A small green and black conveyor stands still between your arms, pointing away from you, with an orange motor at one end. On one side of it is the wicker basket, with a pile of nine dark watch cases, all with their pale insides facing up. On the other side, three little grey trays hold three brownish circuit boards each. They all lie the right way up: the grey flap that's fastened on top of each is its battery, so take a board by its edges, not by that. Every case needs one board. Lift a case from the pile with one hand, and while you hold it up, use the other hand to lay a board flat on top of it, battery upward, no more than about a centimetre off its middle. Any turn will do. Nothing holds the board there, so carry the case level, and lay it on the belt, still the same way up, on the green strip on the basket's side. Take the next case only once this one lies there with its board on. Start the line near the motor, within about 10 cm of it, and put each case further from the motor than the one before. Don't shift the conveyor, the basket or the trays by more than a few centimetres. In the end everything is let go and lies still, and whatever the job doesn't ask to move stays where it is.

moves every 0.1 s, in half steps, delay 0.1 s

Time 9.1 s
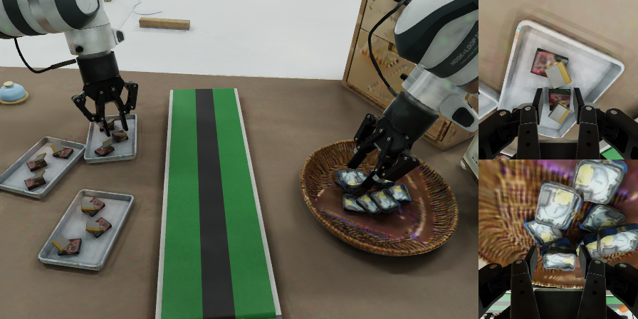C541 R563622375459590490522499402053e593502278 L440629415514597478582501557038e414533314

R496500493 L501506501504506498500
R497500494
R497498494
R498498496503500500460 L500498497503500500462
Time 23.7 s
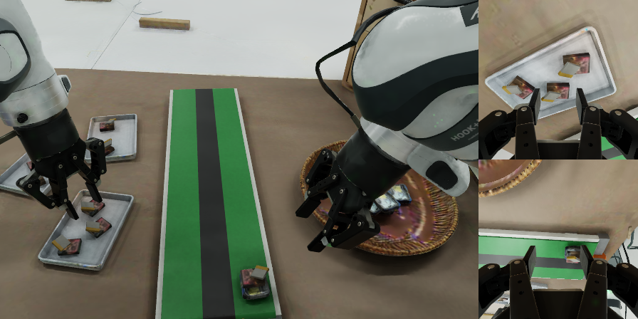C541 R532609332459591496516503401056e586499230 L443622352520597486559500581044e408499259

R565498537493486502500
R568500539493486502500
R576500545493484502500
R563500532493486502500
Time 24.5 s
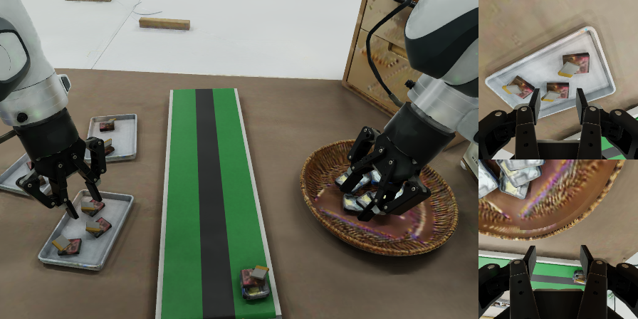C541 R553609347460591492526502403056e587497244 L443622352520597486558500581044e408499259

R566502535493486502500
R569506538493486502500
R576506542493484502500
R565506534493486502500
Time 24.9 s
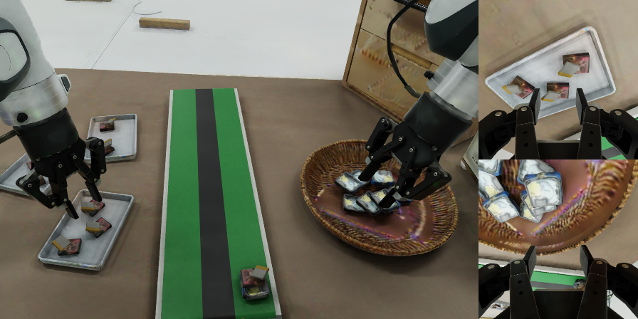C541 R563609354461591490530502405056e589497252 L443622352520597486558500581044e408499259

R560512530493486502500
R553516525493486502500
R547516520494488500500
R543514516494488500500
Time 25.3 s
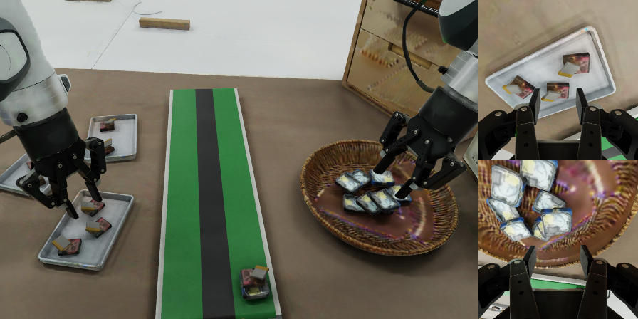C541 R570611359461591488534502406056e591498259 L443622352520597486558500581044e408499259

R539512512494490500500
R533508506493490502500
R528508502493490502500
R525508499494490500500
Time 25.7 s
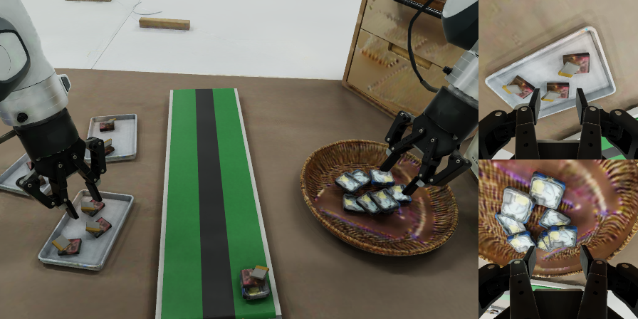C541 R574613363461591487536502407056e592498264 L443622352520597486558500581044e408499259

R524510498494490500500
R524512495494490500500
R524512495494490500500
R521508492494492500500
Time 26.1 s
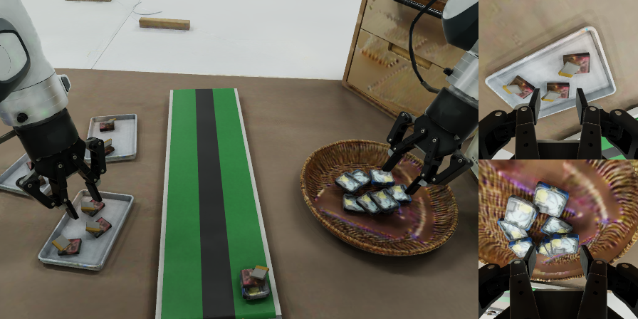C541 R576614364461591486539502408056e593499266 L443622352520597486558500581044e408499259

R517504491494494500500
R515500490494494500500
R514498488494494500500
R512498487494494500500
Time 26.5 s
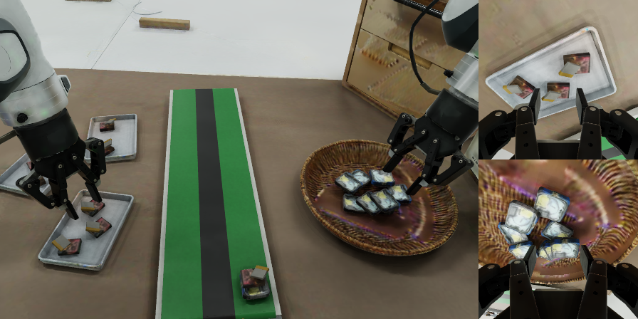C541 R576615365462591486539502408056e593499268 L443622352520597486558500581044e408499259

R512500487494496500500
R510500490
R507500493
R501500496
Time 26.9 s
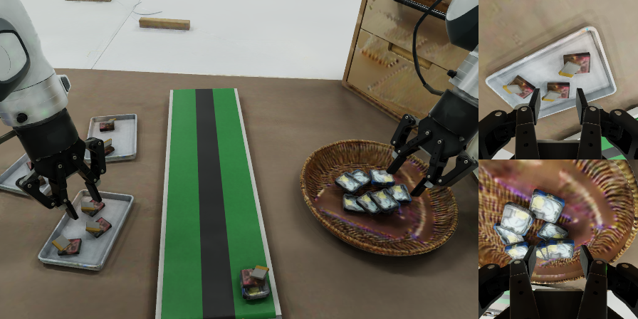C541 R578615363462591483541500409056e593499268 L443622352520597486558500581044e408499259

hold
hold
hold
R493510499500498500500 L501512499
R490522499500496500500 L503524497
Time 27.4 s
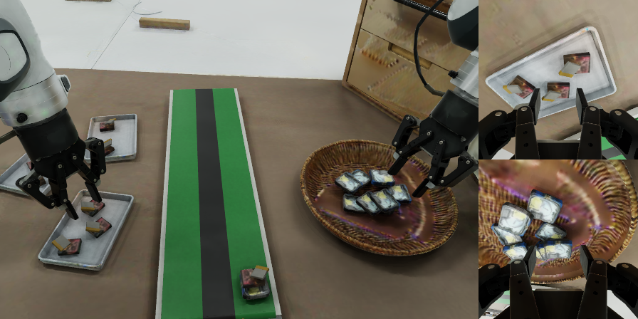C541 R578615363462591482541500409056e594499268 L443622352520597486558500581044e408499259

R486534498 L506538497
R482546496 L510548501503502500500
R484544499 L511548505
R486538500 L512544508
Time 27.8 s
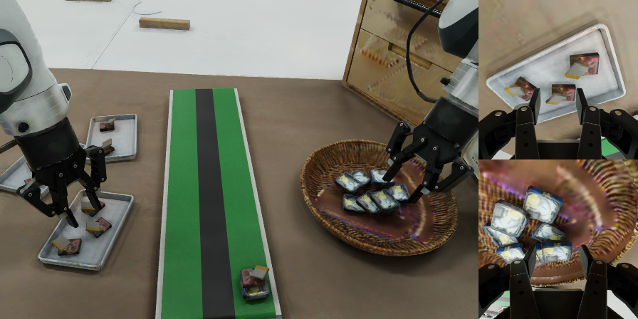C541 R576619362462590479544498410056e594500271 L444626350519597485558501581044e408499260

R490526502 L509532511
R493516502506502500500 L509522514
R494510503507502498500 L507516515
R494508503507502498500 L507512515
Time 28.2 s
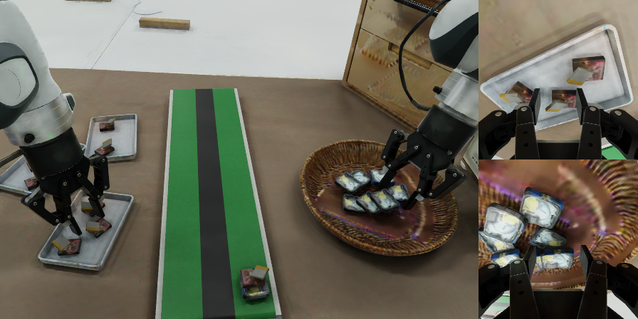C541 R575622361462590478544497410056e594501272 L444628349519597485558501581044e409499261

R494508503507502498500 L506512514
R494508503507504498500 L506512514
R496506502506502500500 L506512511
R496502499 L506510508
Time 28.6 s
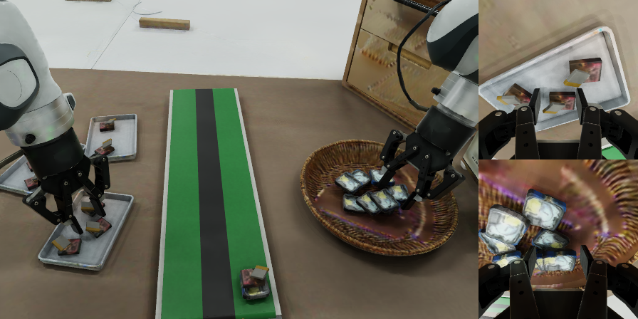C541 R575623362463591480544498410056e593501272 L444629350520597486558500581044e409500262

R497496497501502501460 L504506507500502500460
R499494499501502501460 L503500506500502500460
R499494499501502501460 L502496504500500500460
R501494499501502501460 L499498501500500500469
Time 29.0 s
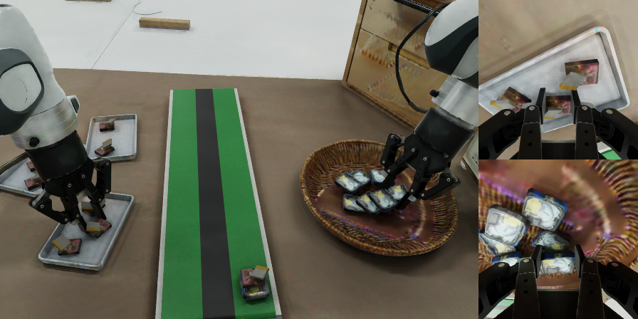C541 R575623362463591481544499410042e593500272 L445630351520597486559499581031e410500263

R501496499500500500460 L499498501499500499469
R501498499500500500460 L499498501499500499469
hold
hold
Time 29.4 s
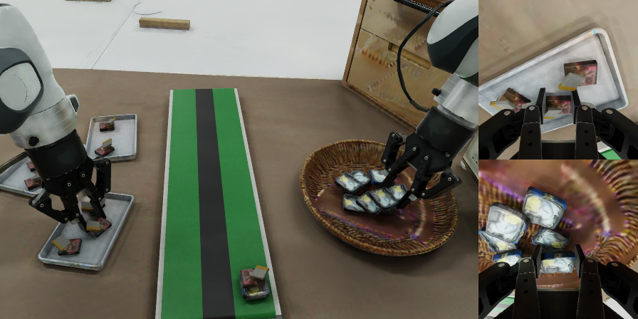C541 R575622362462591482543500410042e593500271 L445630352520597487559499581031e410500263

hold
hold
R500486500 L500484497
R500472500 L498470496
R486440500499504501490 L498442496499494501490
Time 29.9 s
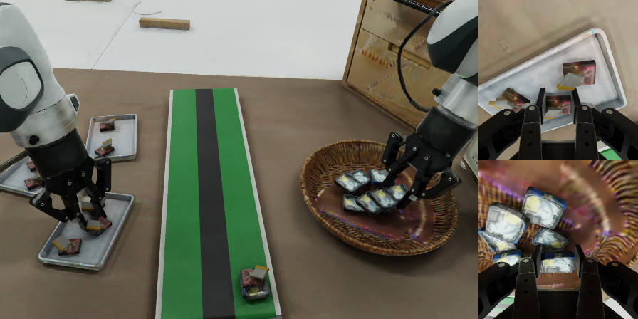C541 R575622362462591482543500410042e593500270 L445629352520597486559499581031e410500263

R473410499499506501490 L497418494500488500490
R445412497496510502490 L497406494500482503490
R425424495494514500490 L495404490500476503490
R414444492494514500490 L493414490500476506490
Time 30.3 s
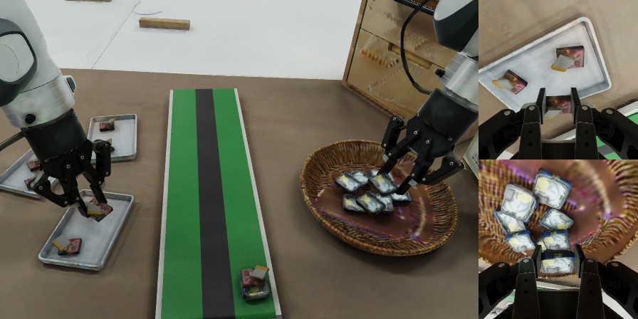C541 R569611363461591485540502408042e592499265 L447619353523596487555498584031e408499258

R406466491494514500490 L495424490500474506490
R404482491494514500490 L501430493500474508490
R408492493494516500490 L504436496500474508490
R407498497496518499490 L517444500500474508490
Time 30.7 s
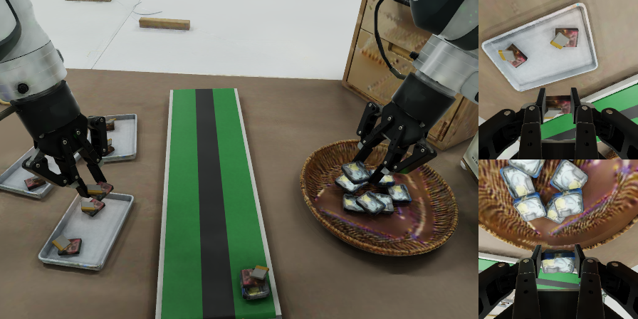C541 R555607361460591486535501406042e589498261 L450608353526596490545498589031e406498253

R405500498496518499490 L527450501499474510490
R407500500499518499490 L533458503499476510490
R404500500499518499490 L541466506499474510490
R404500500499518499490 L544474509500474508490
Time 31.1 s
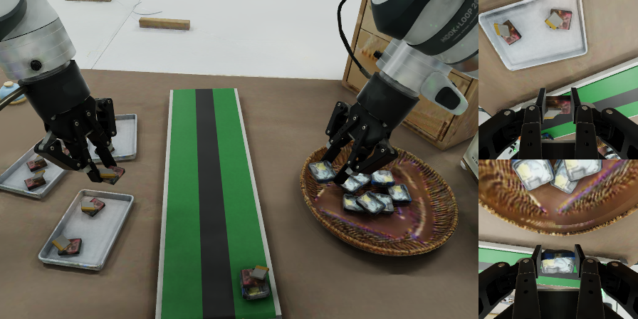C541 R541607361460591488529501404042e587498261 L456602354526596492535498594031e407498251

R407502500497516500490 L546482510499474507490
R405502501497516500490 L551490513499474507490
R402504504497518500490 L557496518499474507490
R404504505497518500490 L559500523500474506490
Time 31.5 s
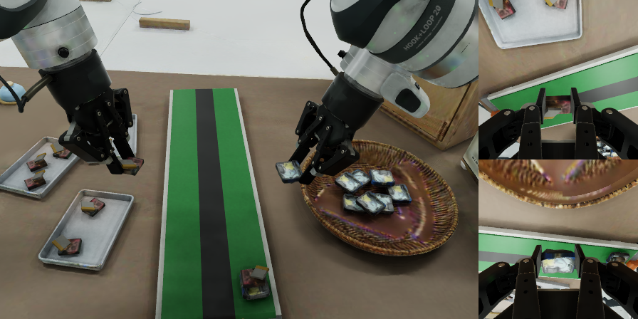C541 R528606360459591492523501403042e585498260 L464598355526596493525500597031e408498251

R400504507497518500490 L561502525503472506490
R398504508496516502490 L562502528503472506490
R403502512496516502490 L557502527503474506490
R423502515496512504490 L542502523503480506490
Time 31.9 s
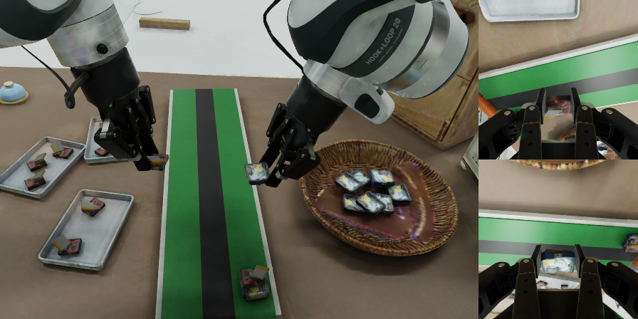C541 R516607359460591494517501401042e583498261 L473598356526596495516500599031e410499254

R433502516496512504490 L537504522503480506490
R441502516496512502490 L533504520503480506490
R444500516496512502490 L532504519503480506490
R447500513496510502490 L527504518506482506490
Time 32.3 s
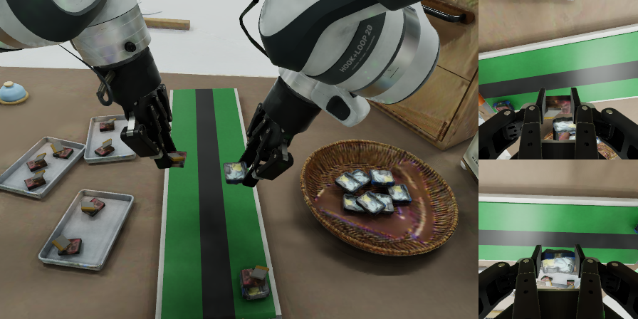C541 R508607359459591496511501401042e582499263 L480598358527596496508502600031e412499257

R452500513496508502490 L522504518506484506490
R461502512496508502490 L516504515506486506490
R465502514497508500490 L513504515504486507490
R466504512497508500490 L513504515504484507490
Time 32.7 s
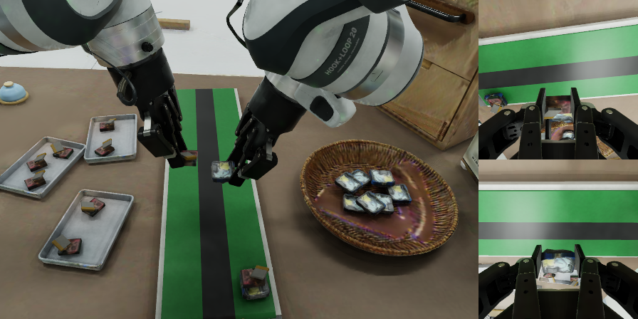C541 R503607359458591497509501400042e581499264 L484598358527596497503502600031e413499258

R464502512497508500490 L513506515504484507490
R465502511497508500490 L513506515506486508490
R471502511497506500490 L507506513507488507490
R478504512 L502504513507490507490
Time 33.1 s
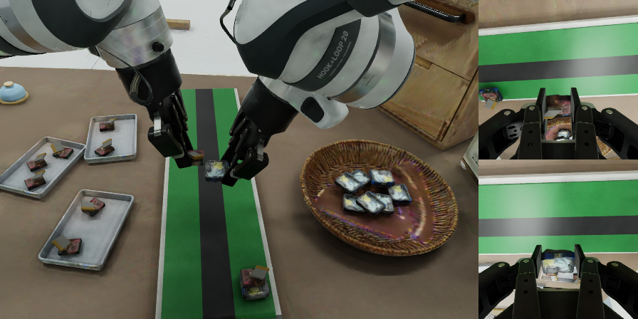C541 R501607359458591499506501400042e581499265 L486598359527596498498502600031e414499259

R482504513 L497504511506492506490
R483504512 L495504511506494506490
R483502512 L495504511506494506490
R483502512 L495504511506494506490
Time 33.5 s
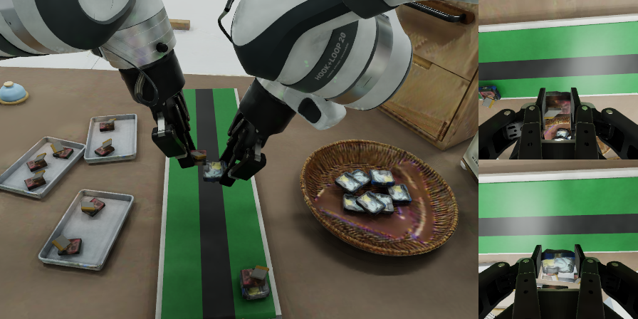C541 R500607359458591499506501400042e581499265 L487598359527596499497502600031e414499259

R486502512 L495504509504496507490
R492504509 L496504504503498506490
R497502506 L497502503
hold
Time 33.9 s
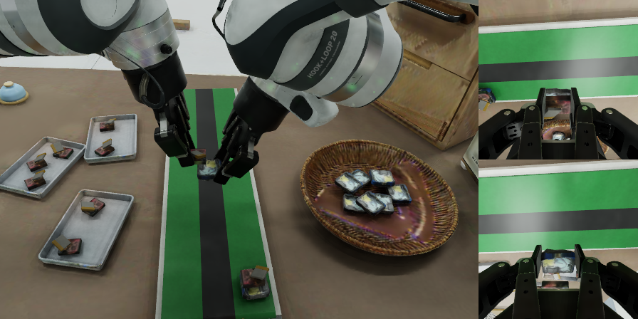C541 R498607360458590498505500400042e580500267 L487599360524597502496499600031e414500259

L496500502
R504498498 L496500502
R503498497
R501498496
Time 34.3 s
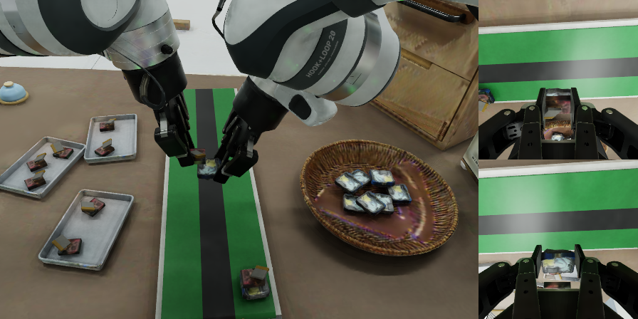C541 R498607361458591498504500400042e580500268 L486599360524597502495499600031e414500259

R501498496
R503498497
R503498497
R503498497
R503498497
R503498497 L511500500
R503498497 L524502501
R503498497 L531510502
R504500496 L535518503
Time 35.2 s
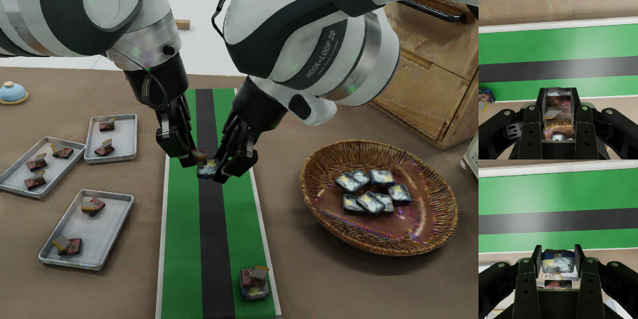C541 R498607361458591498505500400042e580500268 L488599360524597502496499600031e415500260

R504500496 L527522506
R504502496 L519520507
R504502496 L513512507
R503502497 L509504505
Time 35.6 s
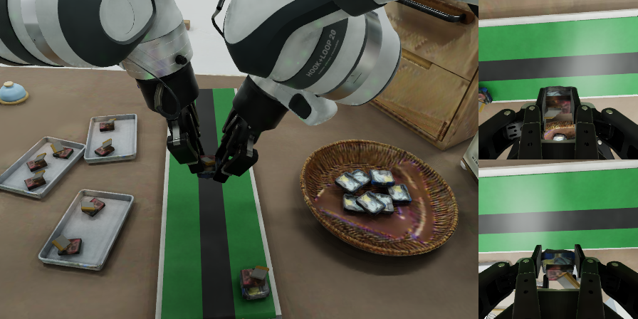C541 R498607361458591498505500400042e580500267 L490603360524597501496500600031e416500262

L510500504
L509498503
L509498503
L509498503
L507498501501498499514
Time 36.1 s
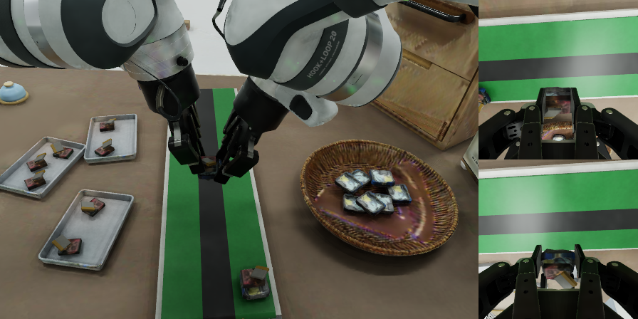C541 R498607361458591498504500400042e580500267 L491603360524597501496500600031e416500263

L507500501501498499509
L503500500499498499509
L500502500499500499505
hold
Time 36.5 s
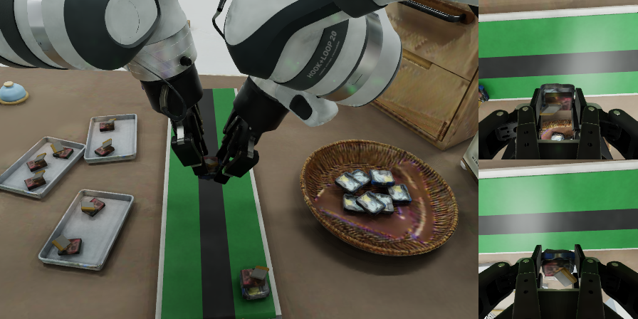C541 R498607361458591498504500400042e580500267 L492602361524597502495499600040e416500263

hold
hold
hold
hold
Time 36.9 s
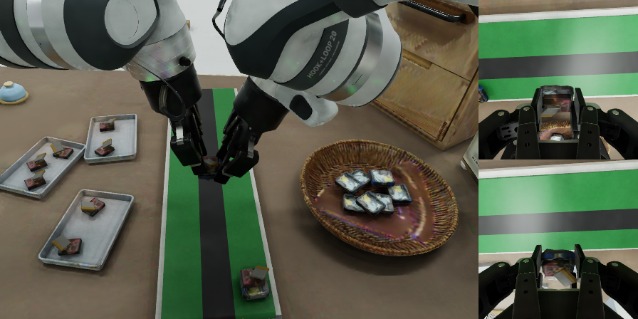C541 R498607361458591498505500400042e580500267 L491603361524597502495499600040e416500263

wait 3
L491488497
L483476498
R507500490 L459468511500500500500
R512500481 L435462521499498499500
R514500477 L430466522
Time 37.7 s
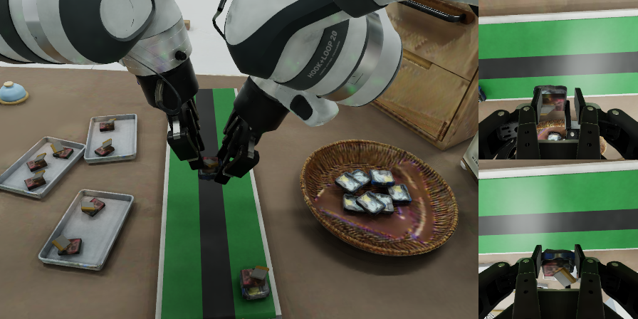C541 R499607360458591498505500400042e580500266 L488600364525597503494498600040e415500263

R520500464500498500490 L426478532497496500494
R526500453 L426490537497496500494
R531500444 L426498546497496500494
R526500453502496504490 L444502535
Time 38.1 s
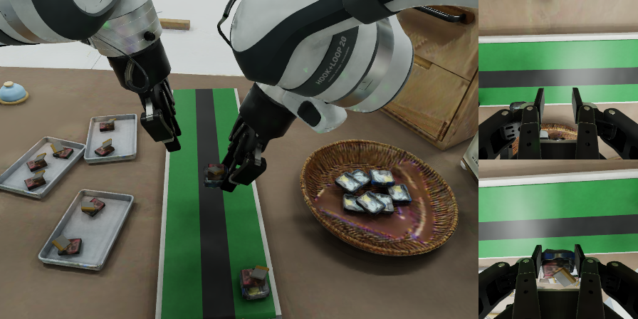C541 R502608355459591497505499400042e581499262 L477598371525597504491498600034e414500263

R528500450 L446508542
R531500447503496503490 L446514548496498502500
R535502442 L438518557494496500500
R527500454 L449514545
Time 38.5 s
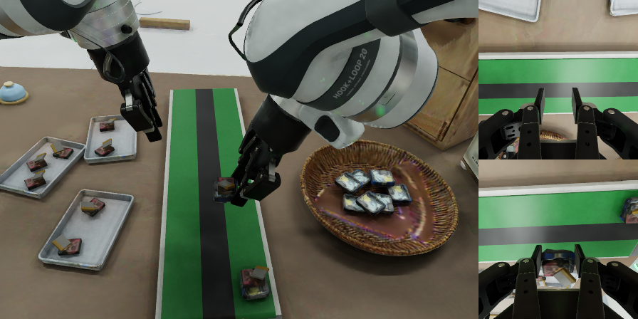C541 R506608348459591496506499400042e582498255 L469600378524597505489498599034e413501267

R527508454503496503490 L448514549
R524518454502494504490 L446514551496498499500
R526526450502494504490 L439514558
R517522461502496504490 L450512547496498499500
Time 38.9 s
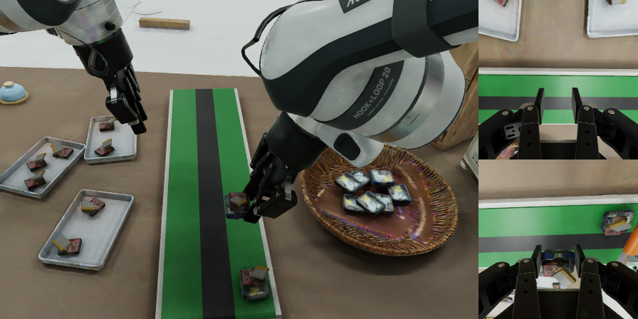C541 R511611341460591495507498400042e583497249 L460602386524597506487498599034e413503272

R511528471504496504490 L450512549496498499500
R505536480504496504490 L449514554496496499500
R502546486504498504490 L441514560
R501540496507498504490 L453512546
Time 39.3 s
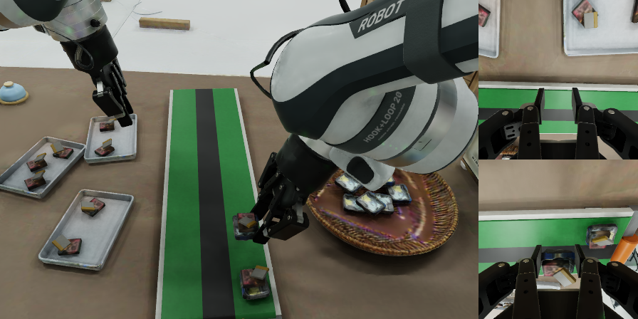C541 R514616336460591493509497400042e583497247 L452604395523597506484497599034e413505278

R497540503507500504490 L450514549496498499500
R492540509507500504490 L449514554496496499500
R489542512506500503490 L441516560496496499500
R486536512506500503490 L452512548
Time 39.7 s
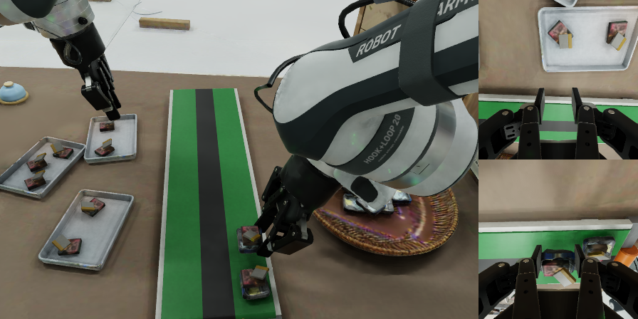C541 R515620335460591494509497400042e583497248 L445606402523597507482497598034e412507284

R486530512504500504490 L450520549496498496500
R486526512504500504490 L450526552496498496500
R486524512506500503490 L445532558496496496500
R488520513506500503490 L456526546496498496500
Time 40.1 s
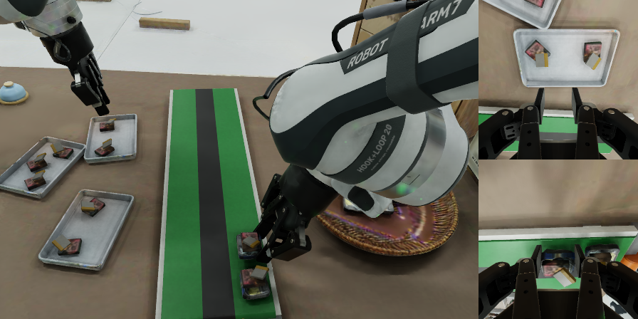C541 R515623335459591493509497400042e582497251 L436610411522597507479497598034e411511291

R486514512506498503490 L459538544496498496500
R486512512507498504490 L460548542496496496500
R486508512507500504490 L463548539496496496500
R486508512506500503490 L468546536
